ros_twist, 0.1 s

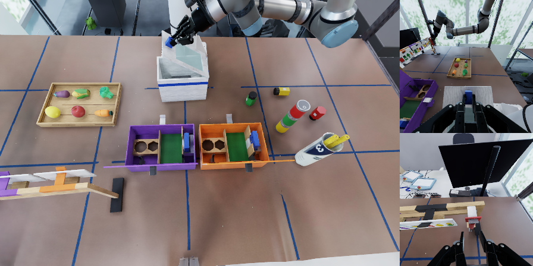R 677 -762 248, 59 0 -81, 0 -100 0, 42. L 213 -42 295, 2 -78 -63, -100 -2 0, 19. Camera 850 -8 793, -43 7 -90, 7 100 5

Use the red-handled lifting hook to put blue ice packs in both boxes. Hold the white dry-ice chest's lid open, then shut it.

right_twist: {linear: {x: -0.027, y: 0.021, z: 0.040}, angular: {x: 0.00, y: 0.00, z: 0.00}}
right_gripper: {position: 0.080}
left_twist: {linear: {x: 0.001, y: -0.031, z: -0.035}, angular: {x: 0.11, y: 0.00, z: 0.00}}
left_gripper: {position: 0.000}
